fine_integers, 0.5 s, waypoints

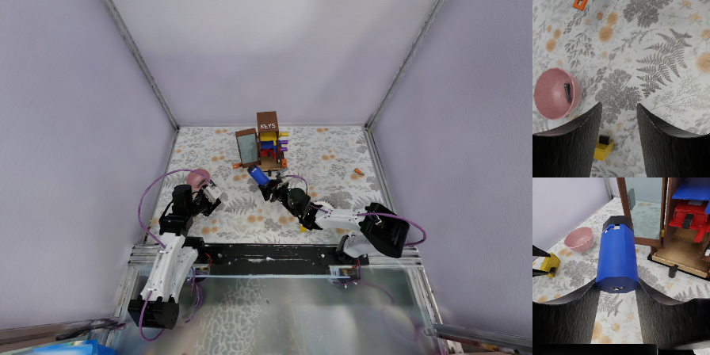R 254 24 185, 76 65 -5, 63 -75 -22, 46. L 208 246 132, 70 -45 -56, -68 -67 -30, 45. Camera -173 -1 957, 51 2 -86, 1 -100 -2
25409,2420,18498,-18540,-4572,-16268,4606,20792,24646,13206,24013,-12325,14211,4472

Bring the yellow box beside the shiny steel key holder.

28051,1079,20314,-20086,-1758,-21008,0,20779,29182,12398,28128,-5514,13209,4488
